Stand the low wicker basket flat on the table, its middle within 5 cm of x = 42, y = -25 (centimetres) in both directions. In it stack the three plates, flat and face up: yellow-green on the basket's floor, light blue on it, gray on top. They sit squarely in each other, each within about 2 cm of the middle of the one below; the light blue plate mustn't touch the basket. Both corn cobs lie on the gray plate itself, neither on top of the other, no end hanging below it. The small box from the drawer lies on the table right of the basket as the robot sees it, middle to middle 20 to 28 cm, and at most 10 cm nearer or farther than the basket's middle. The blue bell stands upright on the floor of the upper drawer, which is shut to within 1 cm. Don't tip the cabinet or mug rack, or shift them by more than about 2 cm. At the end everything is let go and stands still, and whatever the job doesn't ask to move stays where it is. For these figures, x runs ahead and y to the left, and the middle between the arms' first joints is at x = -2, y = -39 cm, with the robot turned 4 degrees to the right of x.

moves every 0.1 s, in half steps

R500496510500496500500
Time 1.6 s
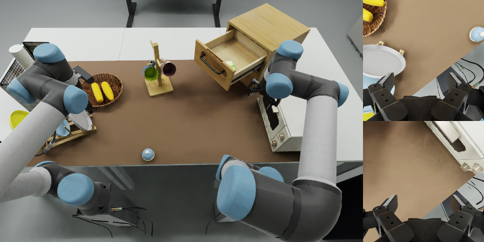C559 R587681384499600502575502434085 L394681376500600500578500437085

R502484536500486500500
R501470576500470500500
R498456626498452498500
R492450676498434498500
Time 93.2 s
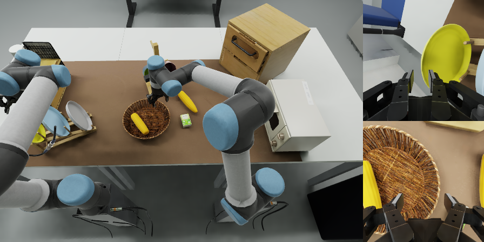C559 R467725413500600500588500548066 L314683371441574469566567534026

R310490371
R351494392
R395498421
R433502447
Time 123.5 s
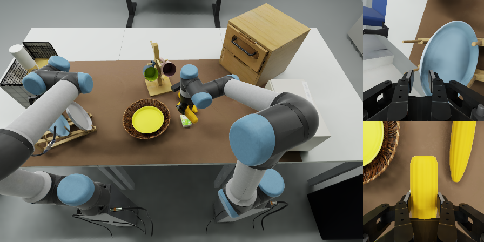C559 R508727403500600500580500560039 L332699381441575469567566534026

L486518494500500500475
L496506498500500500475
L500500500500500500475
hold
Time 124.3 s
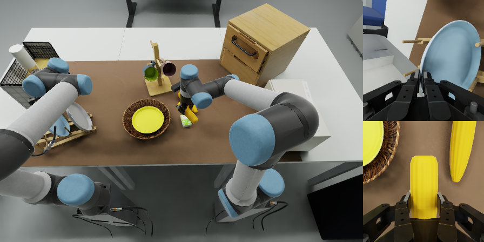C559 R508727403500600500580500560039 L331700380441575469567566534005

L492466498
L488458496
L486452494
L486450494
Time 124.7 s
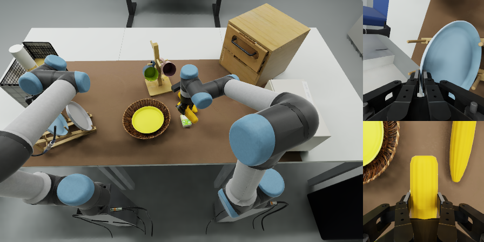C559 R508727403500600500580500560039 L330696379441575469567566534005

L488458496
L486458496
L486458496
L484454494
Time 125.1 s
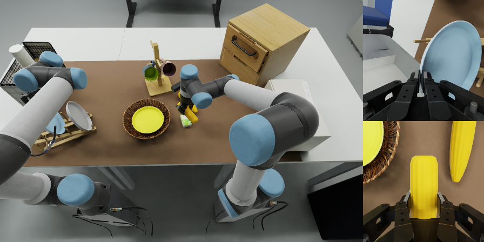C559 R508727403500600500580500560039 L329691379441575469567566534005

L484452494
L484450494
L484450494
L486458494
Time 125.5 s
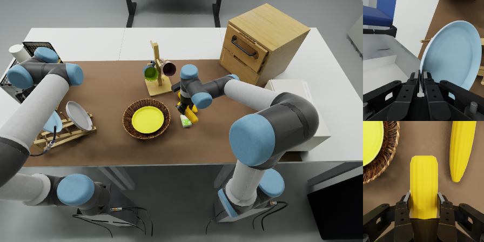C559 R508727403500600500580500560039 L327686378442575469567566534005

L486458494506504486496
L484460492510506472496
L488468494510506472496
L486466492512510464496
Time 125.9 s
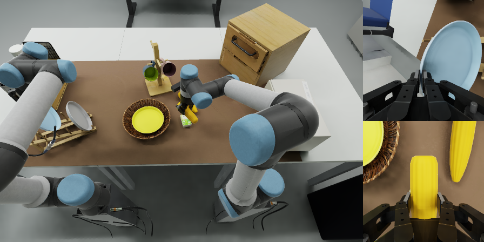C559 R508727403500600500580500560039 L326681377447580472573560534005

L486464492515510460496
L490470494512510466496
L488466494514510462496
L488464494515512458496
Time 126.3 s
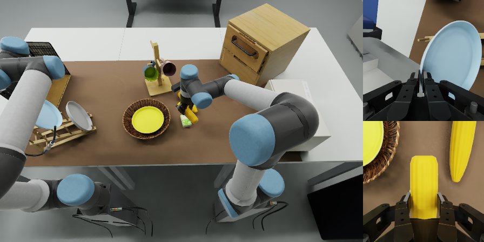C559 R508727403500600500580500560039 L324678376459589478582546534005

L490470496512510466496
L488466494514510462496
L488464494515510458496
L490470494512508466496
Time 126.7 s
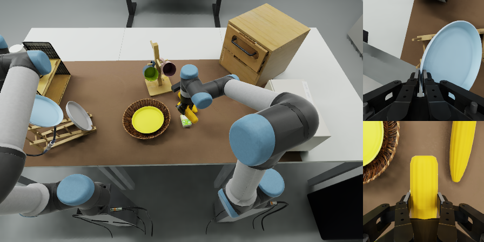C559 R508727403500600500580500560039 L324675375472594483589533532005

L488466494513510460496
L486464494515512458496
L488472496512510466496
L488468494512510462496
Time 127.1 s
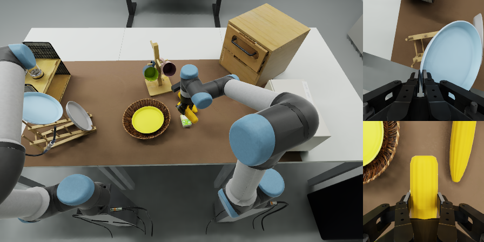C559 R508727403500600500580500560039 L322670374489599489595514529005

L486466494515510458496
L490472494510508466496
L492480496508506474496
L494488498506504484496
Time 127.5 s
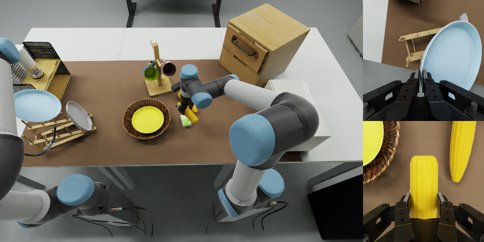C559 R508727403500600500580500560039 L321667373503600494597499526005

L496494500504502492496
L496496500
hold
hold
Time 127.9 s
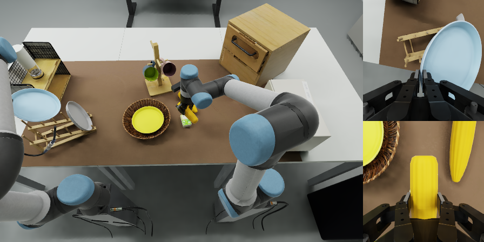C559 R508727403500600500580500560039 L321666373505600495597496525005

hold
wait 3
L504506508
L518522530502500498496
L539546563506502496496
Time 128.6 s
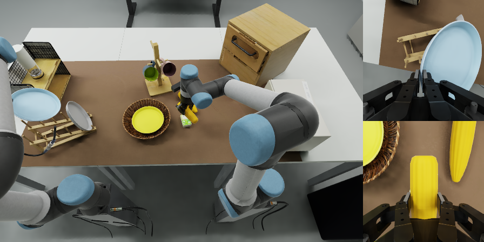C559 R508727403500600500580500560039 L321667374506600496597496525005

L569574599510502492496
L604604633514502488496
L644630658516504484496
L624610628514504486496
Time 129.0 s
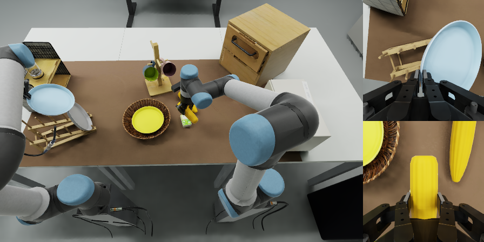C559 R508727403500600500580500560039 L331678389510600501597490524005

L654624632514504484496
L688638628514506480496
L659612600510504482496
L695628597512506478496
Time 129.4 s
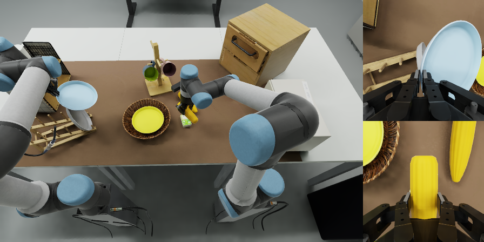C559 R508727403500600500580500560039 L350692404517598507596482522005

L727638583510508474496
L687612560508506478496
L717624545506508474496
L738626521504510470496
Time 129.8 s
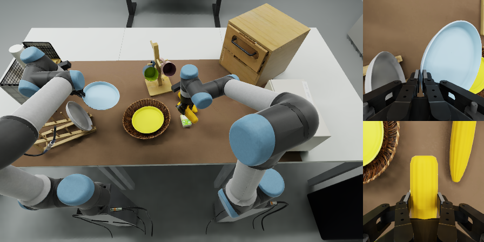C559 R508727403500600500580500560039 L374706413526596511594472518005

L692600509502508476496
L710604489502510472496
L714602467498510472496
L721600447496512470496
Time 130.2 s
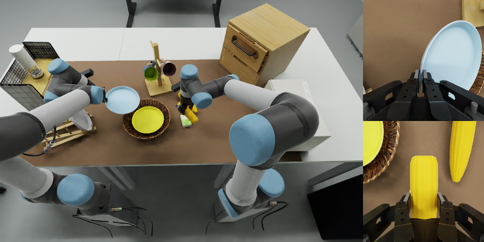C559 R508727403500600500580500560039 L399719413537592511591461514005

L715594431494512470496
L691582420494512472496
L655564422494512476496
L613546435494508484496
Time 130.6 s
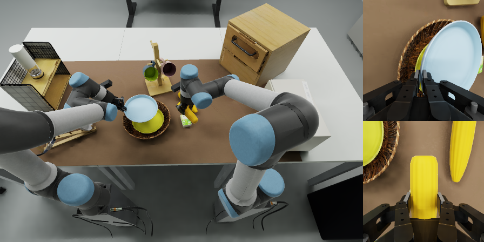C559 R508727403500600500580500560039 L423729406548587507587451510005

L573530453496506490496
L542518471496504494496
L522510482
L512506488
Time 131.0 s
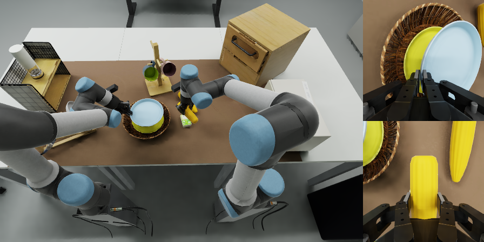C559 R508727403500600500580500560039 L429731402551586505585448509005

L506504492
L504504494
L502504494
L502504496
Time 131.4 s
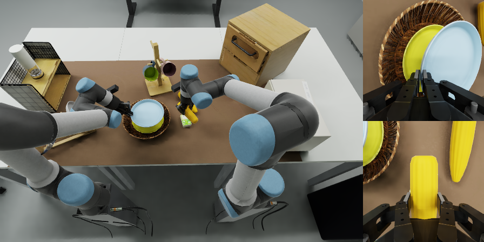C559 R508727403500600500580500560039 L430732401552585505585448509005

hold
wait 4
L498510502
L496522500
L496534500500500498496
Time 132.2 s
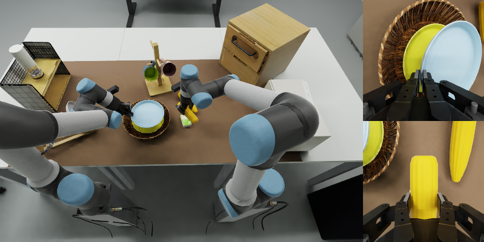C559 R508727403500600500580500560039 L430733401552585504585448509005

L494542500
L494546500502500496496
L494536500
L494538500
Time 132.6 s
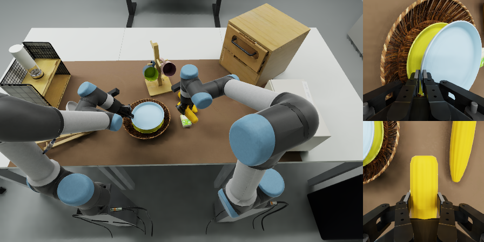C559 R508727403500600500580500560039 L430738401553585505584447509005

L496538500
L496536500
L496528500500498500514
L496518500500498500513
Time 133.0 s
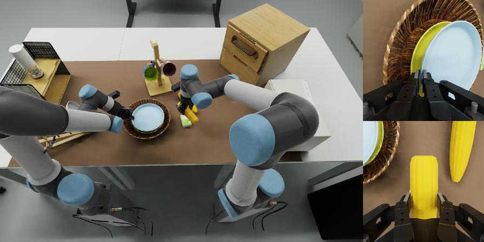C559 R508727403500600500580500560039 L430742401553585505584447509005

L496510500500498500513
L496506502500500500513
L496504502
L498502502
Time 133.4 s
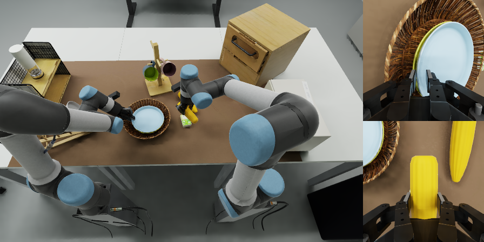C559 R508727403500600500580500560039 L429743401553585505584447509018

hold
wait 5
L494488500
L488478498
L480468498
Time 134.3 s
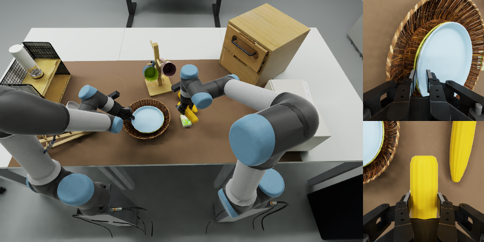C559 R508727403500600500580500560039 L429742401553585505584447509018

L478464498
L480460498500500500508
L482456498500498500508
L484454498500498500508
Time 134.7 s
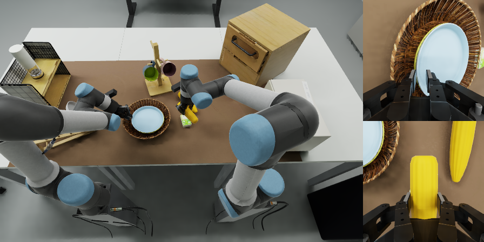C559 R508727403500600500580500560039 L426738401553585505584447509021

L486452498500500500508
L486450500
L486450500
L490460500
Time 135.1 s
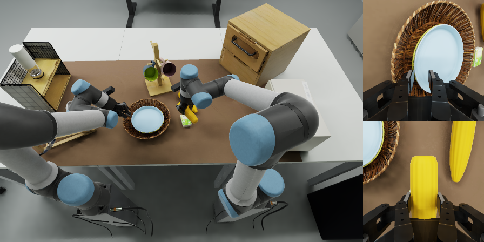C559 R508727403500600500580500560039 L425733400553585504584447510026

L492472500
L496482500
L498490500
L498494500
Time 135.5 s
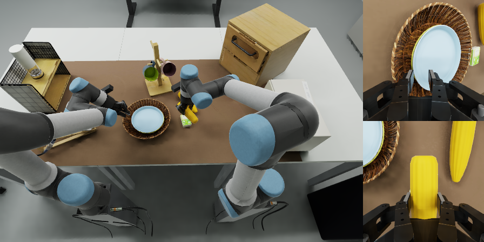C559 R508727403500600500580500560039 L424730400553585504584447509026

L498496500
hold
hold
hold
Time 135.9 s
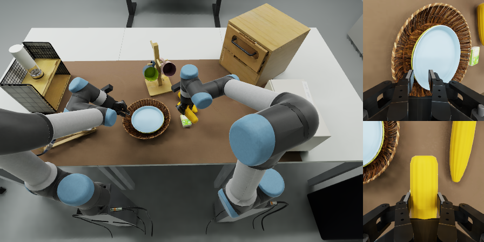C559 R508727403500600500580500560039 L424730400553585505584447509026

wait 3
L498502500500498502500
L490506502496496506500
L478512506490492514500
L462516508484488524500
L446520509478482536500
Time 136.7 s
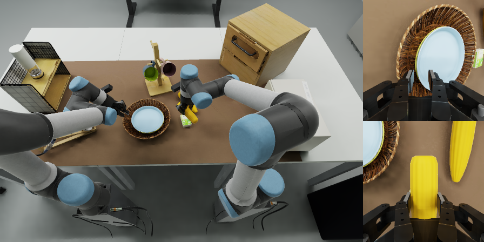C559 R508727403500600500580500560039 L421731401549587503586451514026

L428520509473478546500
L410514507469476556500
L394506503467474564500
L378492496465474570500
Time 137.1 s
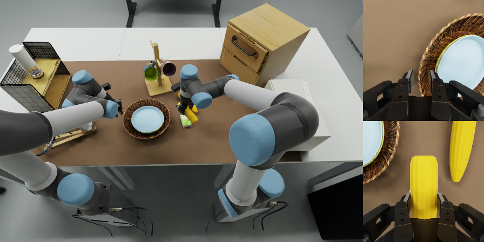C559 R508727403500600500580500560039 L411733402529596496592473527026

L366476490467476576500
L356458484467478580500
L352438480469480584500
L348418476471484586500
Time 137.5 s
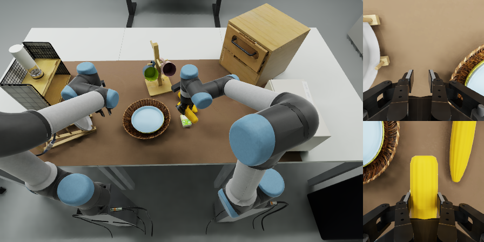C559 R508727403500600500580500560039 L394729400498599483592508538026

L350400476475488584500
L356386478477492582500
L366378482481496576500
L378374486485500570500
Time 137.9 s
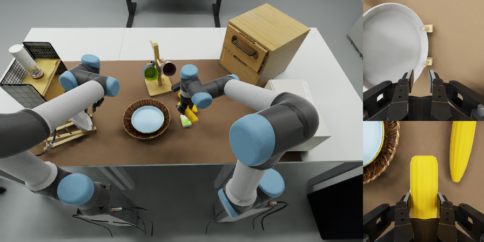C559 R508727403500600500580500560039 L376717397467590473582542539026

L394378491487504564500
L412388495489504554500
L430406497491506544500
L450430499496504532500
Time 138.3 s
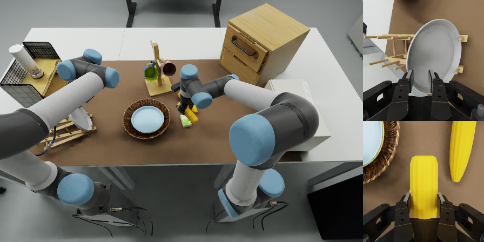C559 R508727403500600500580500560039 L365704396446578469570562536026

L470454500498504520500
L484472502500502512500
L494484502500502506500
L498492502
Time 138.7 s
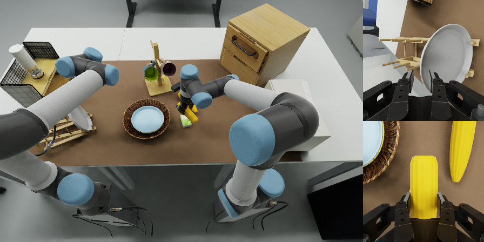C559 R508727403500600500580500560039 L362700396441574469566567535026

L500496502
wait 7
L494508496
L486518492
L480526488500500498500
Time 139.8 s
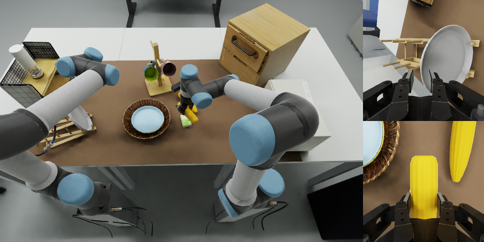C559 R508727403500600500580500560039 L362700396441574469566567534026

L474534484
L470538482
L470540480500500498500
L468540480
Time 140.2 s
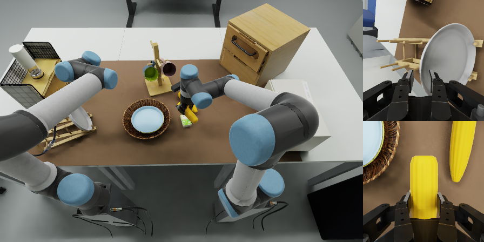C559 R508727403500600500580500560039 L359704395441575470566566535026

L468540480500500496500
L478526486500500498475
L488514492500498498475
L494506494500498498475
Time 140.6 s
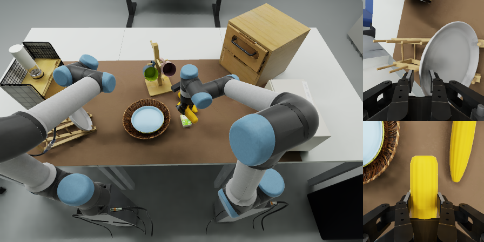C559 R508727403500600500580500560039 L356707393442576470567566535019

L498502496
L498502496500500500488
L498500496
L494488494
L492478494
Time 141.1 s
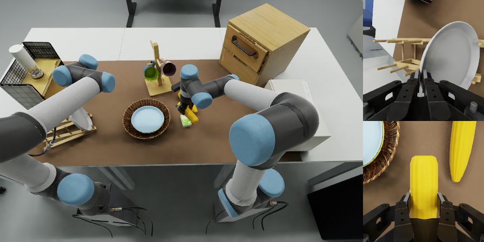C559 R508727403500600500580500560039 L356706393442576470567565535005

L488468492
L486460492
L484456492
L484454492
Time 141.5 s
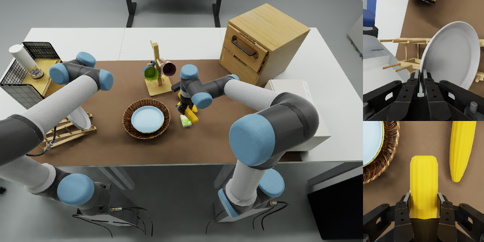C559 R508727403500600500580500560039 L355703392442576470567565535005

L484456492
L490458494504502486496
L498460494508506472496
L504460496511510460496
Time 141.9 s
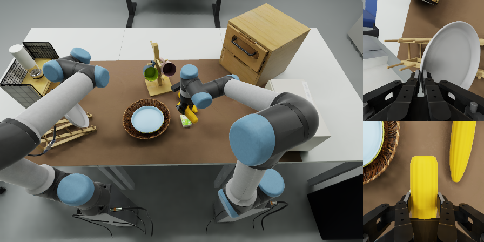C559 R508727403500600500580500560039 L354697392445579472570562535005

L510460498515512450496
L512460500515514446496
L514460500517514444496
L514458500517514444496
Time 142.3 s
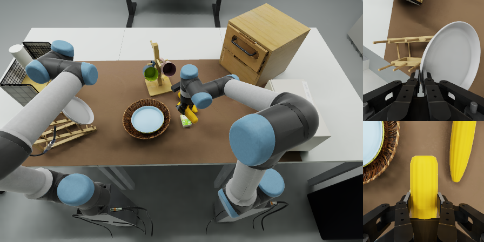C559 R508727403500600500580500560039 L356692391462590479583543534005

L516458500519514444496
L516458502519514444496
L516458502519514442496
L512466502515512456496
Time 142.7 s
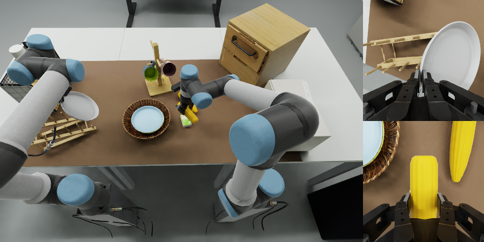C559 R508727403500600500580500560039 L358687391483598487593520531005

L508476502510508470496
L504486502506506482496
L500492500504502492496
hold
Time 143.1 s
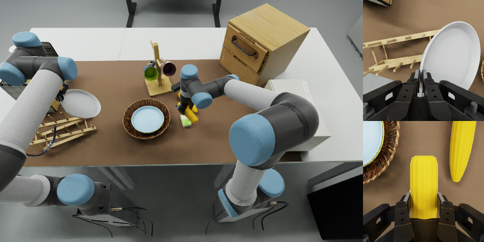C559 R508727403500600500580500560039 L358685391492599491595510529005

hold
hold
hold
hold
